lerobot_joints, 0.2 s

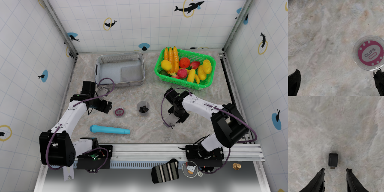R joints 38 86 48 -53 0 -101, 183 -167 44, 0 -1 -100, 68 74 -1, 27. L joints -4 68 43 -43 9 19, 255 264 98, 37 -17 -91, -41 -91 0, 92. Camera -176 -29 971, 48 5 -87, 2 -100 -5
{"right_j1.pos": 38.4, "right_j2.pos": 85.6, "right_j3.pos": 48.2, "right_j4.pos": -53.3, "right_j5.pos": -0.2, "right_j6.pos": -100.9, "right_grip.pos": 29, "left_j1.pos": -4.2, "left_j2.pos": 67.9, "left_j3.pos": 42.7, "left_j4.pos": -42.9, "left_j5.pos": 8.5, "left_j6.pos": 19.0, "left_grip.pos": 100}

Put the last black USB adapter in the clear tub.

{"right_j1.pos": 38.2, "right_j2.pos": 86.2, "right_j3.pos": 45.2, "right_j4.pos": -49.8, "right_j5.pos": -0.2, "right_j6.pos": -97.3, "right_grip.pos": 29, "left_j1.pos": -4.2, "left_j2.pos": 67.9, "left_j3.pos": 42.7, "left_j4.pos": -42.9, "left_j5.pos": 8.5, "left_j6.pos": 19.0, "left_grip.pos": 100}
